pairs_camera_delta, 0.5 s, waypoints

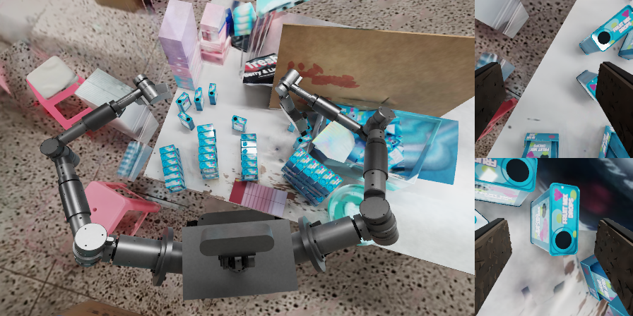R 304 -137 1285, 44 45 78, 36 71 -61, 55. L -367 -265 1243, -8 4 100, 96 -25 8, 61. Camera 1340, 0 -30 -96

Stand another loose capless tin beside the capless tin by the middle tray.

R: position x=+16 y=+41 z=+48 rotation rx=+0.3 ry=+0.6 rz=+0.3 grip=-1 | L: position x=+0 y=+0 z=+0 grip=-1
